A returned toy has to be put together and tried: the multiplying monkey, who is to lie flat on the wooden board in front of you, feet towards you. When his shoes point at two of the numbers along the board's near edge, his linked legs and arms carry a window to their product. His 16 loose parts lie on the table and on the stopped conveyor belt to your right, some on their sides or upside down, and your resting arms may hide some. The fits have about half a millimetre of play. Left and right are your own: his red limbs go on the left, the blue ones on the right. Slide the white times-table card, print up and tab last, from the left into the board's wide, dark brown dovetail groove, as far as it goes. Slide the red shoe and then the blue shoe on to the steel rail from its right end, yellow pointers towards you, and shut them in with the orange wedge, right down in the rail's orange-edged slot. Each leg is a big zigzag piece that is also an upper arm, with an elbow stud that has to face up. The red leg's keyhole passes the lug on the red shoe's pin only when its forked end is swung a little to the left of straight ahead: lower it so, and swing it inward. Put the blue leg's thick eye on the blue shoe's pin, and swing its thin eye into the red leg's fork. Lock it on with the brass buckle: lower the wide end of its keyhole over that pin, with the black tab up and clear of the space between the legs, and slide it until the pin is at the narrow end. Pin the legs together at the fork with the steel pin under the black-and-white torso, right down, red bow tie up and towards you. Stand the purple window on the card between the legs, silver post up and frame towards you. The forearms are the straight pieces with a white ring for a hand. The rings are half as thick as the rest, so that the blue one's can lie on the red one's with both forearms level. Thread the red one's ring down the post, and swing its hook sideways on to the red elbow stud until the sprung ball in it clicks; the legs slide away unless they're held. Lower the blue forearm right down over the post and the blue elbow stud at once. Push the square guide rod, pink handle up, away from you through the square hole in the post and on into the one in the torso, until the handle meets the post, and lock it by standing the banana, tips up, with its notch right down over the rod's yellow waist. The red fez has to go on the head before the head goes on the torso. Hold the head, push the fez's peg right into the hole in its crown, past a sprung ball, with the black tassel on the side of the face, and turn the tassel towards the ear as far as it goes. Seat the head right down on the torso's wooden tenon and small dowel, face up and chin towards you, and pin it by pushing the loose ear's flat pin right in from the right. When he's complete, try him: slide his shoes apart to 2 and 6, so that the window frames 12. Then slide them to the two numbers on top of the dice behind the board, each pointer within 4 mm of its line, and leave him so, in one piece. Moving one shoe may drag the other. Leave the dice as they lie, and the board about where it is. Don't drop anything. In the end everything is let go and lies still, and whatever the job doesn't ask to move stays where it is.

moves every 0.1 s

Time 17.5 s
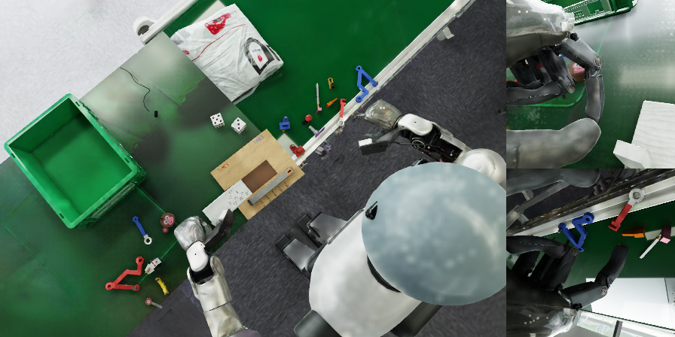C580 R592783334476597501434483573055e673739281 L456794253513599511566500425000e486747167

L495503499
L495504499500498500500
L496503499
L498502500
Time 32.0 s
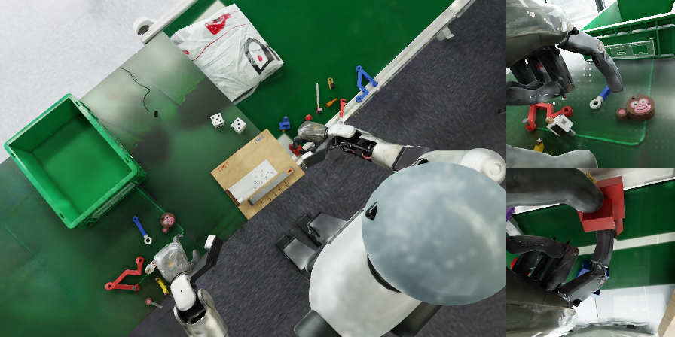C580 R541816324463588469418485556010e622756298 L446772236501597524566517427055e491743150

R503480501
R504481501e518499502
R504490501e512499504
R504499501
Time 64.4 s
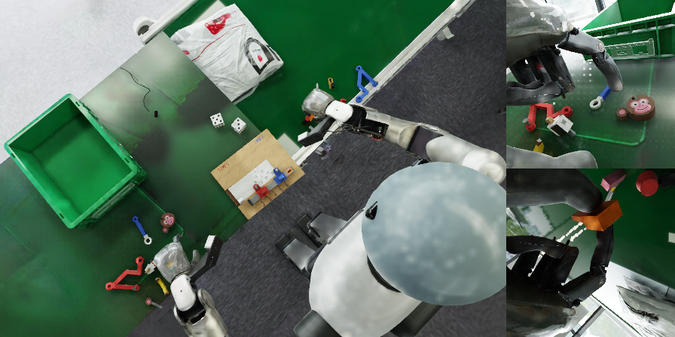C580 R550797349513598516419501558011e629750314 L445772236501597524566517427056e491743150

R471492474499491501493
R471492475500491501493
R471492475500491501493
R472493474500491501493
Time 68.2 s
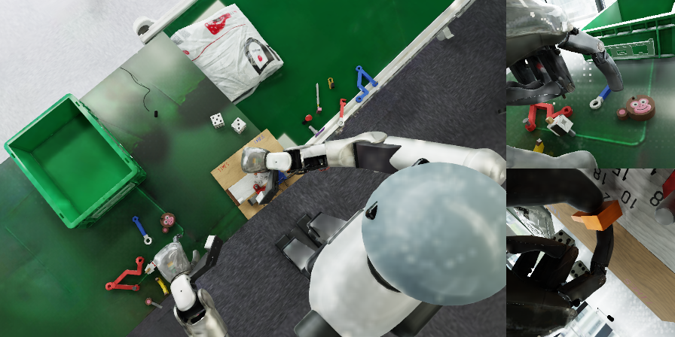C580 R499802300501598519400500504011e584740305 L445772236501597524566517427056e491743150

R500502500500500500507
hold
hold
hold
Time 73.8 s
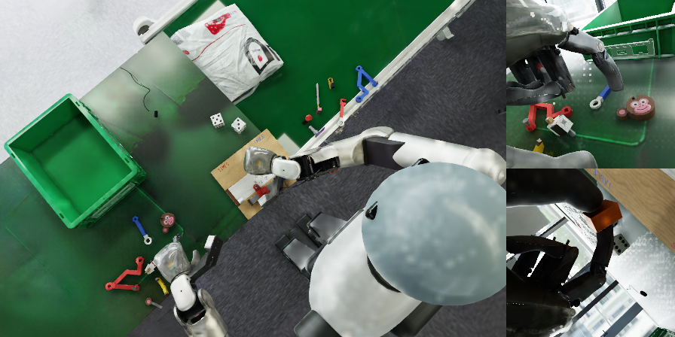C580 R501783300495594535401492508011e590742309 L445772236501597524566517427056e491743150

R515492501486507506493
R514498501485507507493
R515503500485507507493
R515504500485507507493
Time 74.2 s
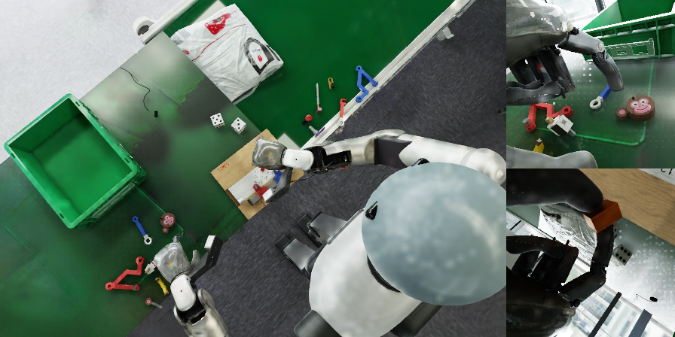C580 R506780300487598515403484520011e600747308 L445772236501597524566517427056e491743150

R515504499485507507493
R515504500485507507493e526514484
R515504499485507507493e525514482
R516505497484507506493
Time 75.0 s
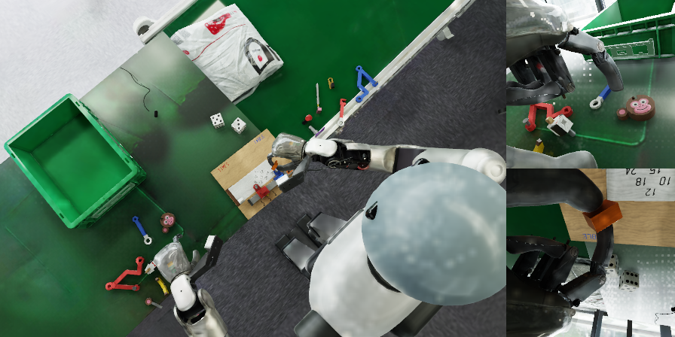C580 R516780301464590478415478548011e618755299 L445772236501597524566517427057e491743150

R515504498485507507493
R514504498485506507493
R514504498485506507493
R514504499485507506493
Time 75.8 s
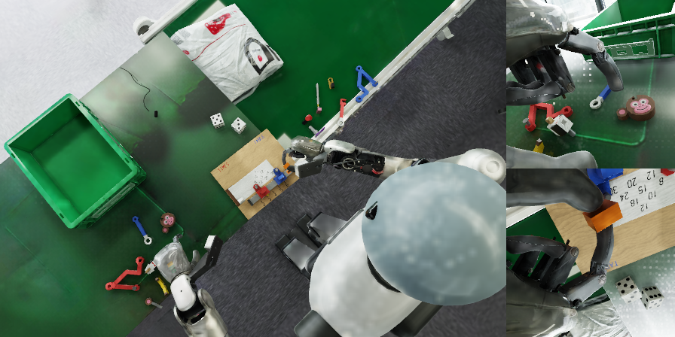C580 R526781301439563453431487572011e630757287 L445772236501597524566517427057e491743150

R512513497486506507493
R510514498488506505493
R508513497490504504493
R504511497495502502493
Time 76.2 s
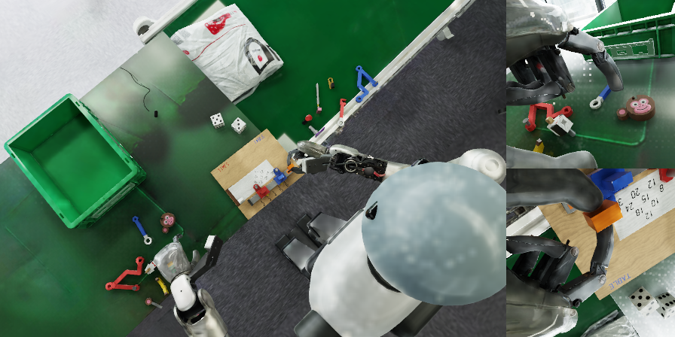C580 R529786301431551448437494578011e632757283 L445772236501597524566517427057e491743150

R501510498
R500507498
R500506499
R500505499499500501493
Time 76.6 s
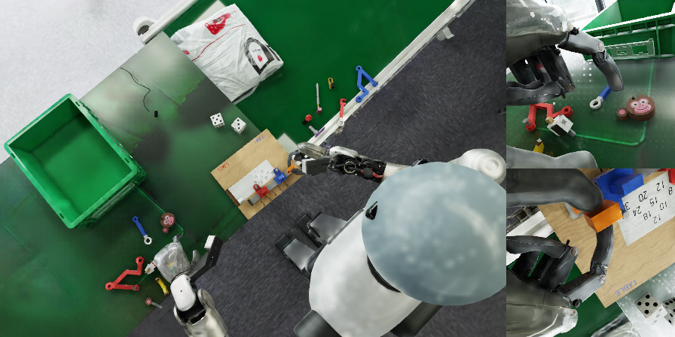C580 R530789301431551448437495578011e631757282 L445772236501597524566517427057e491743150

R499505499
R499505500
R499502500
hold
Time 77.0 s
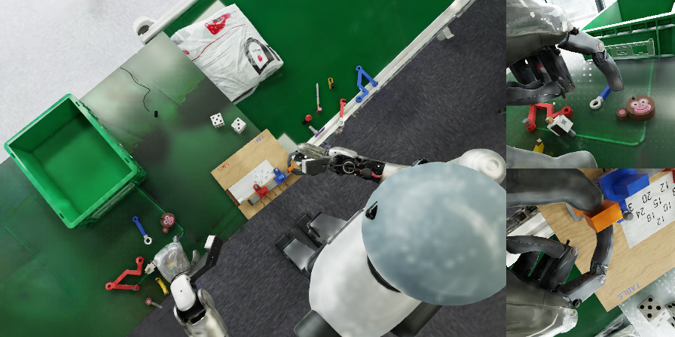C580 R530791301431550448437495578011e630757282 L445772236501597524566517427057e491743150

hold
hold
R500502499
R500504499
R500504499
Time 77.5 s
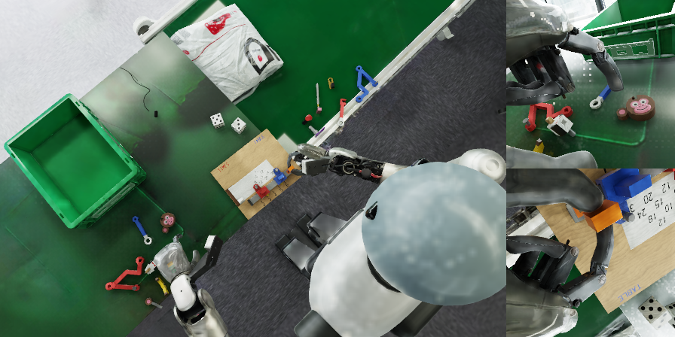C580 R530792301431550448438495578011e630757282 L445772236501597524566517427057e491743150

hold
hold
R500502500
R500504500
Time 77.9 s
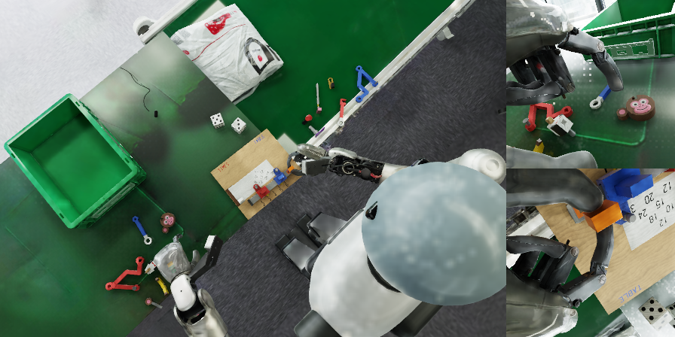C580 R530793301431550448438495578011e630758282 L445772236501597524566517427057e491743150

R500505500
R500505500
R500503500
hold
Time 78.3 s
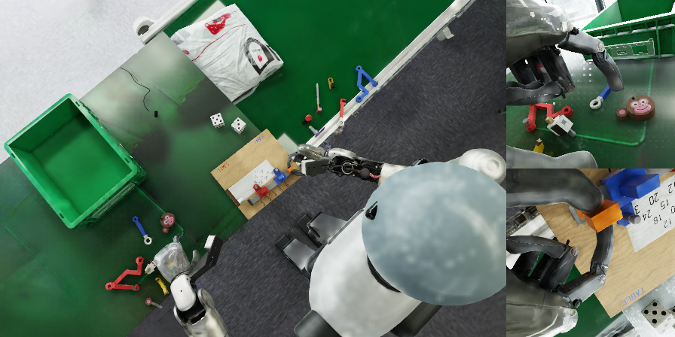C580 R530794301431550448438495578011e629758282 L445772236501597524566517427057e491743150

hold
hold
R500503500
R499506500
R499507500
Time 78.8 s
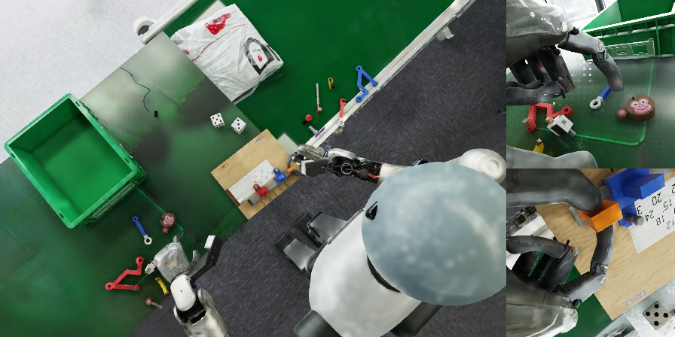C580 R530796301431550448438495578011e628758283 L445772236501597524566517427057e491743150

R499505500
R500504500
R500504500
R500503500
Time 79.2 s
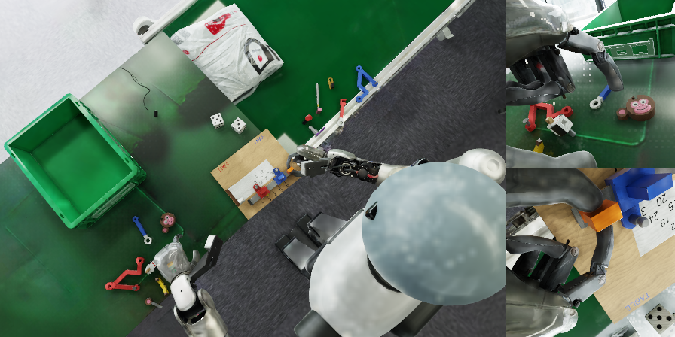C580 R530797301431550448438495578011e627758283 L445772236501597524566517427057e491743150

hold
hold
hold
R499501500500500499521
R499501500500500499521
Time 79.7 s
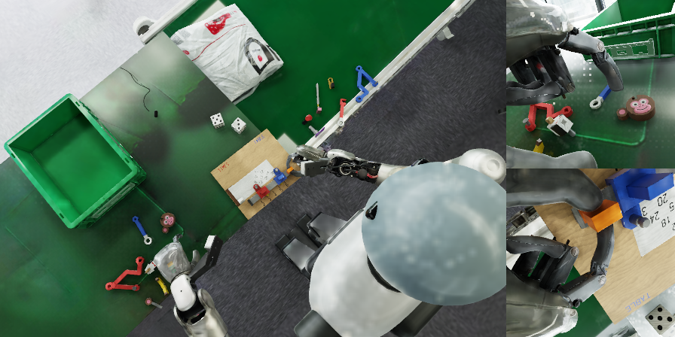C580 R530798301431550448438495578017e627758283 L445772236501597524566517427057e491743150

R500500500500500499511
hold
hold
hold
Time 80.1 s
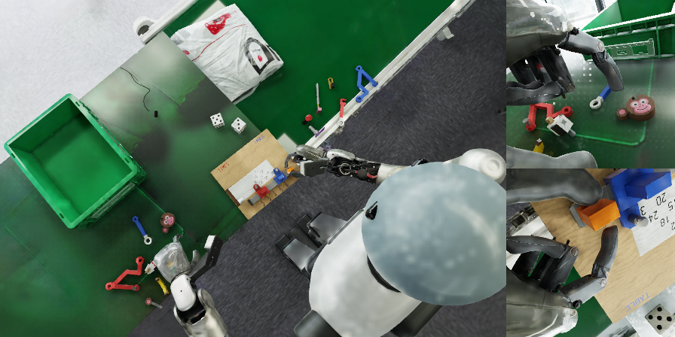C580 R530798301431550448438495578022e628758283 L445772236501597524566517427057e491743150

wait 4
R506488504 L491504494501492499500
R511476508 L482509487502484498500
R517475517504501498500 L481512483502482497500
R520479521507501495500 L482511484501483497500
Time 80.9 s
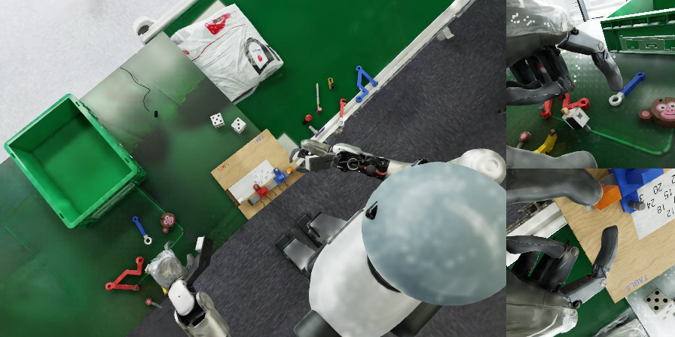C580 R534789305432554450438494578022e634757284 L438775231498597526580517442057e495745151

R515487516505500495500 L488507490501489498500
R516493518506500494500 L490507491501490498500
R521494524509501492500 L486508488501487498500
R521495525510501493500 L487508489501487498500
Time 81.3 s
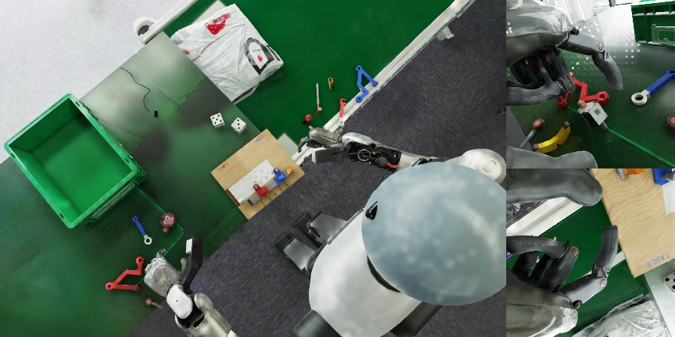C580 R542785313438565456437492578022e642755289 L433778226496596526589516457057e498747154

R521495524509500493506 L487507490501487499500
R522495527510501491506 L485507489502486499500
R520495525509501492500 L486507490502488498500
R520494524509500492508 L486507490501488498500
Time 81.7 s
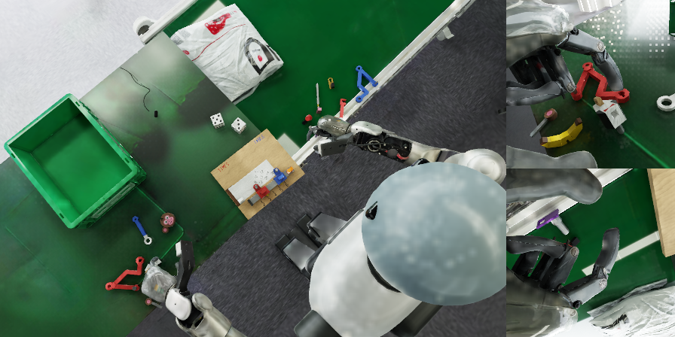C580 R550784323446577466437490577027e648752295 L427781222493596527596514474057e501749157

R522494527510501491507 L484507489501486499500
R520494525509501493500 L486506491501488499500
R520495524509500493507 L487506491502488498500
R522495527510501491507 L484507489502486498500e507508523
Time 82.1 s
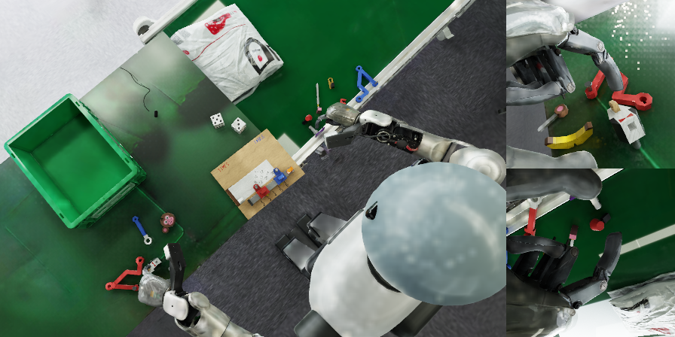C580 R558782333455587477436487576034e654748300 L421784217489596526599513493057e502751162

R520494525509501492505 L486507490501488499500e507508524
R520494524509500492512 L487506493502488499500
R522494526510501491511 L485507490502486498500
R520494525509501492506 L486506491502488498500
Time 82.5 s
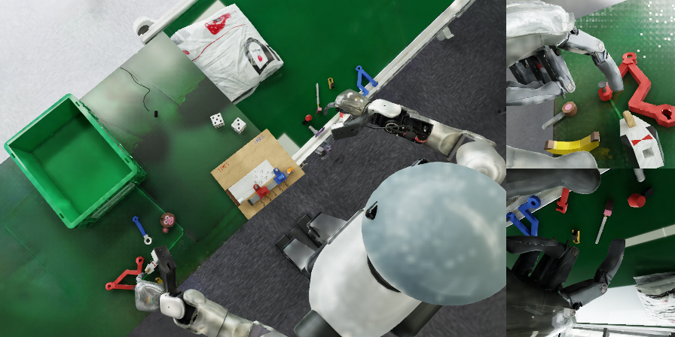C580 R567779343466594490435485575044e659744306 L415787213487596526599511511057e503753170

R519494524509500493512 L486506491501488499500e500503525
R521493527510501492512 L484507489501486499500e500503530
R520494524509501492507 L487507494503488498500
R511497512505500496500 L484507491502486498500
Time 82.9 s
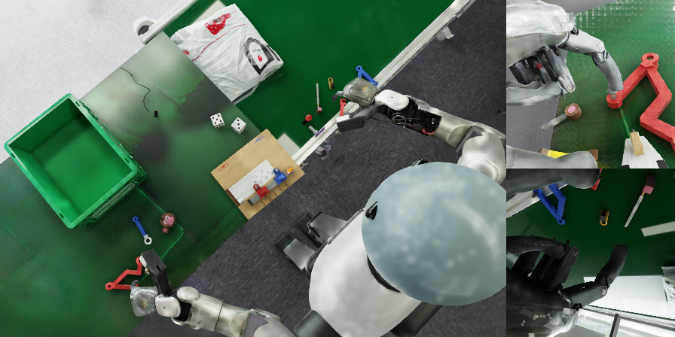C580 R574778352476597501434483573054e663739310 L409790208484596524595509530057e502754179

R503499504 L480509486502482498500
L480508487502483498500e488496533
L483506490502486499500e489495533
L487505496503488499500
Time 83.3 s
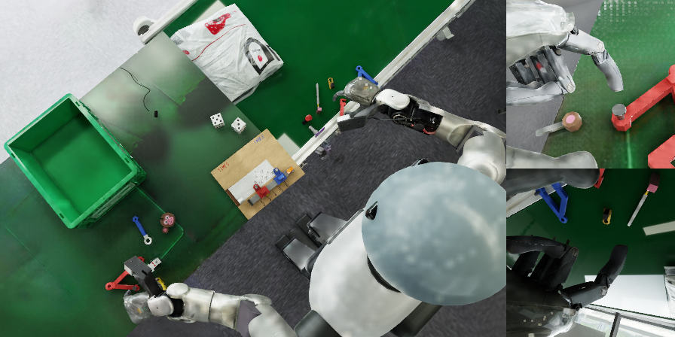C580 R575778352477597502434483573054e663739311 L401793202480596521586506551057e497753189

L493503498501494499500
L494503498501495499496
L492503495501494499500e492495516
L492502495501494499500e492494517
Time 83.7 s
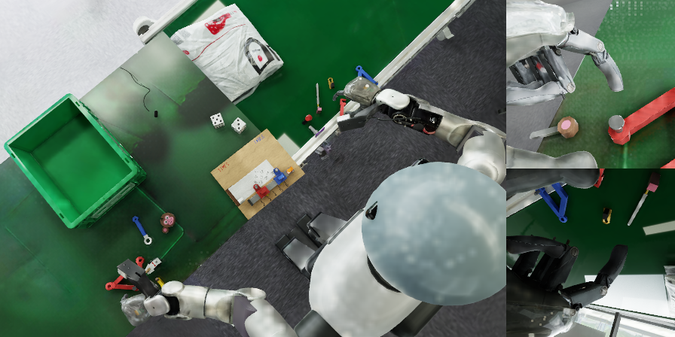C580 R575777352477597502434483573054e663739311 L398794200480596520581505558057e494751193

L495502500502495499500
L496502498500496500500
L496502497500496500500
L495502497501496500500
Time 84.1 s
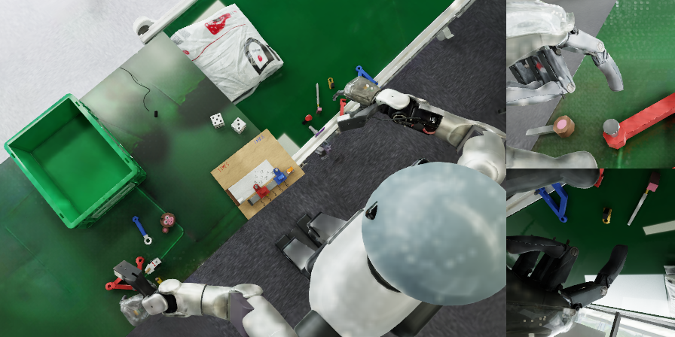C580 R575777352476597502434483573054e663739311 L397796199479596520578504563057e492750196

L495501497501497500500
L496500498500498499500
L498500499e497497506
Le499498506
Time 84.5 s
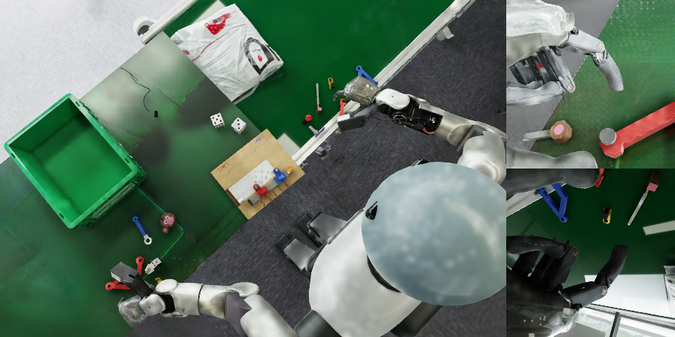C580 R575777352476597502434483573054e663739311 L395796198479596519576504565057e490749197

L501501502
hold
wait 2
L500512501501500501484
L500523501502500503484
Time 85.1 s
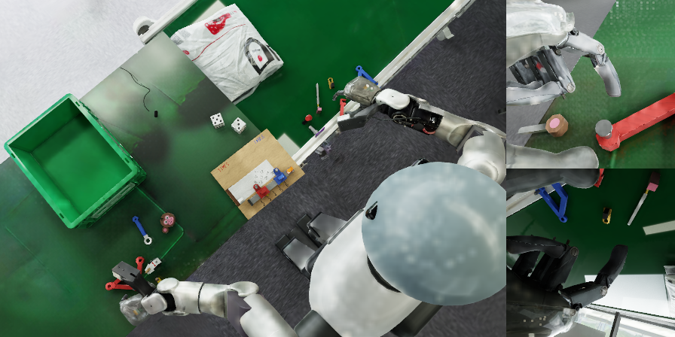C580 R575777352476597502434483573054e663739311 L395799199478595521576504565044e490748197

L499522501501500501490
L497516501
L496508501
L498505499
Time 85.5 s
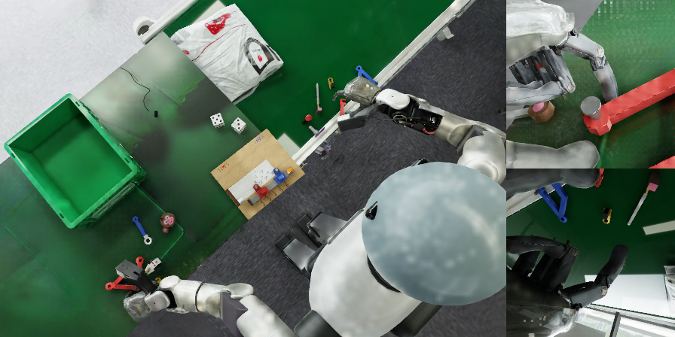C580 R575777352476597502434482573054e663739311 L395805200478595521576503565037e487747196

L499502499500500501484
L500500500500500500484
L500500500500500500495
L500497499
